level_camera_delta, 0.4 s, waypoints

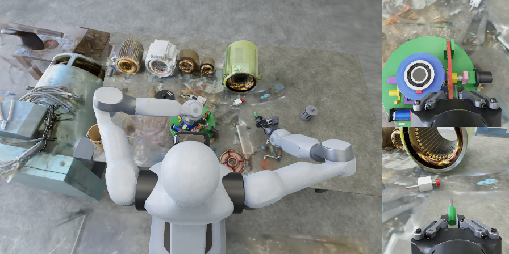R 424 1243 724, -14 60 79, 98 -1 18, 16. L 66 1152 627, 17 94 29, 87 -1 -50, 15. Camera 1291, 1 89 46, 100 -1 0

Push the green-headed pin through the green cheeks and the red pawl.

R500500500500500500484 L502512505500500500499
